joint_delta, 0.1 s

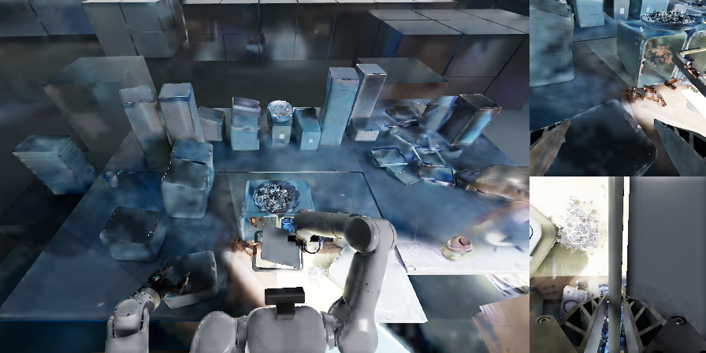R joints 49 -75 -67 -107 13 -27 36, 389 -145 224, 6 -5 -100, 10 99 -4, 12. L joints -3 56 4 -128 -63 25 -44, 254 405 325, 77 -30 -56, -36 -93 0, 83. Camera -112 60 1269, 69 -3 -72, -5 -100 -1

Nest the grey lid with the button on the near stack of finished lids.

R460374625551617557558488
